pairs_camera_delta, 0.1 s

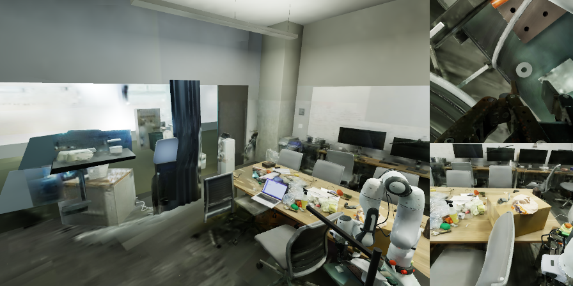R 885 838 1437, 3 97 24, -51 22 -83, 33. Camera 1215, 0 -97 -26

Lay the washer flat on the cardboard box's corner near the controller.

position x=+14 y=+6 z=-3 rotation rx=+0.1 ry=+0.6 rz=+0.0 grip=+1
